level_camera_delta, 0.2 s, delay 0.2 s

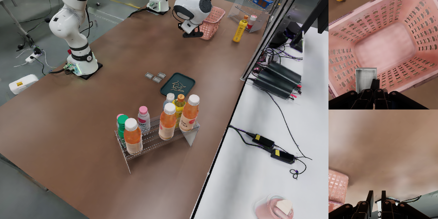R 179 637 1132, -11 73 68, -99 1 -17, 16. L 408 666 1587, 7 100 -6, -84 3 -54, 1. Camera 884, 5 81 59, 100 -6 0

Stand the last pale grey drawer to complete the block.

R505493506504504501501 L508497495503497496499
